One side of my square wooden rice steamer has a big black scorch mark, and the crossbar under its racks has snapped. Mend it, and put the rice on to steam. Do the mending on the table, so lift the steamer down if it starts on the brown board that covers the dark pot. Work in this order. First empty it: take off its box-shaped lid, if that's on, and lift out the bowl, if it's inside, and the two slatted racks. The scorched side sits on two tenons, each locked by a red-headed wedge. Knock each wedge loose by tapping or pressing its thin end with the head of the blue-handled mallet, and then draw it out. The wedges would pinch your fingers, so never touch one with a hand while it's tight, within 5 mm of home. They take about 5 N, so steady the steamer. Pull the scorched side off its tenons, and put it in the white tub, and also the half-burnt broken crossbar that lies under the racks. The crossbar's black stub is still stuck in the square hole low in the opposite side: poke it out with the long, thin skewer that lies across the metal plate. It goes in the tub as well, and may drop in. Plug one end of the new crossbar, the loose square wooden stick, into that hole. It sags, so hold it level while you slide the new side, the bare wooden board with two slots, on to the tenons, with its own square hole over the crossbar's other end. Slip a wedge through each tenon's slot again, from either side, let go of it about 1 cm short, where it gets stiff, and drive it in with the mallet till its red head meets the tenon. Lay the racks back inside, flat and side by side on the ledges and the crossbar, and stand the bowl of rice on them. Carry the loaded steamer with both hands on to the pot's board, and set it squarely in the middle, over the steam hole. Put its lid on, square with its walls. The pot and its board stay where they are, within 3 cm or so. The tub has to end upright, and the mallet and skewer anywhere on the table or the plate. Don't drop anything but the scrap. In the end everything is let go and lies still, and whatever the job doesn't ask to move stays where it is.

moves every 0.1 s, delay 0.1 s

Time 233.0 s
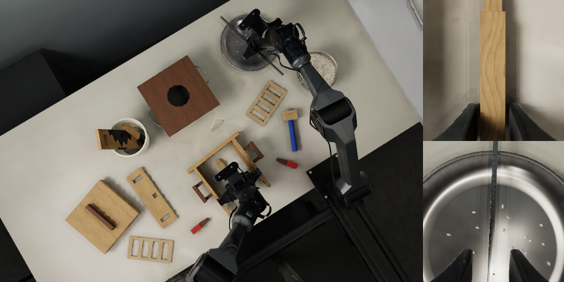C584 R531817367471591530569498572026 L517832252482595524579499561029

L499502499
L499502499
L498502498
L498502498
L498483498
L498463498
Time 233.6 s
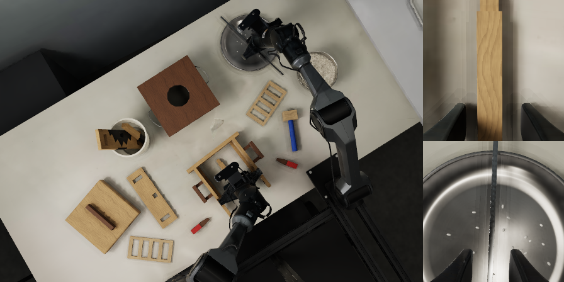C584 R531817367471591530569498572026 L517832252483595524580499560039

L494446499
L491436501
L475442498499500497540
L459450496497501495540
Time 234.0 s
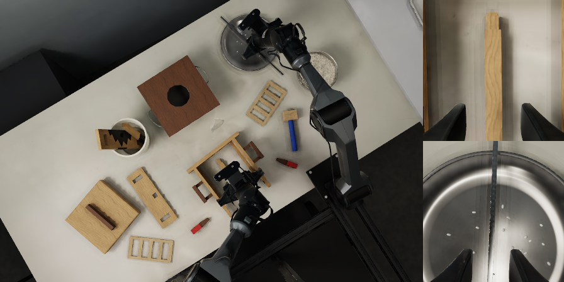C584 R531817367471591530569498572026 L516817252483595524580499560046

L453470492496500495528
L454489487494500496509
L456501484493500497500
L471502489495501498500
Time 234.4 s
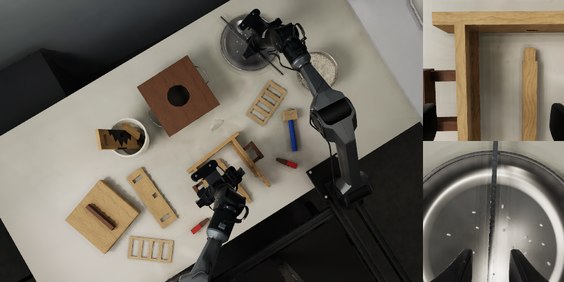C584 R531817367471591530569498572026 L501808250486597521580498560081

L473499489496501497500
L469498487497500496500
L463497485496500496500
L473497490498500497500
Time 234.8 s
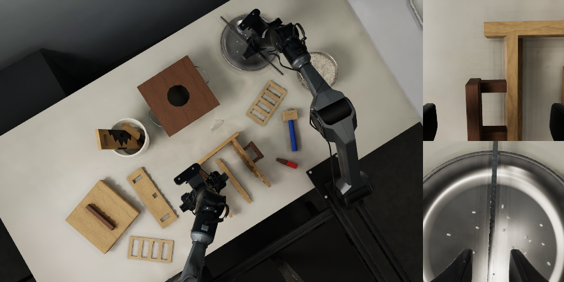C584 R531817367471591530569498572026 L489808246488598515580501560081

L474498489498500497500
L471500485497500496500
L465501481496500495500
L475500486497500496500
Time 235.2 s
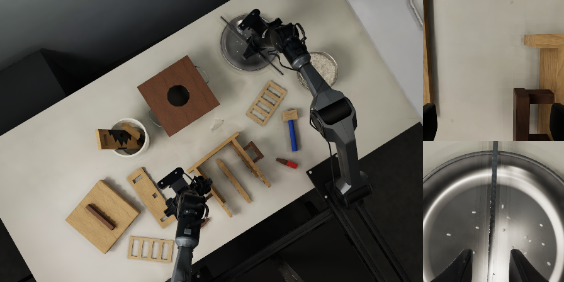C584 R531817367471591530569498572026 L479809242491599511580501560081

L477504486497500496500
L475509483496500496500
L472512481496500496500
L478509486498501497500
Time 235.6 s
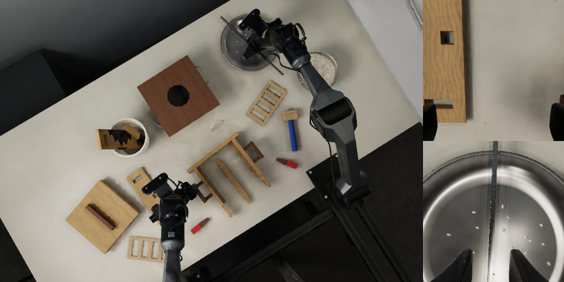C584 R531817367471591530569498572026 L469811236494600505580502560081

L483508490499501497500
L485508491499500497500
L487508492499500497500
L489508493499500497500
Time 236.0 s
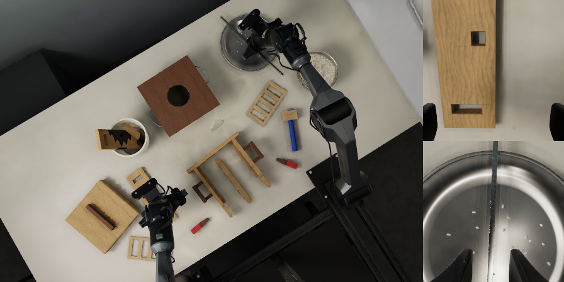C584 R531817367471591530569498572026 L463814232496600502580502559081

L492508494499500497500
L494507495499500497500
L495506496
L495505497
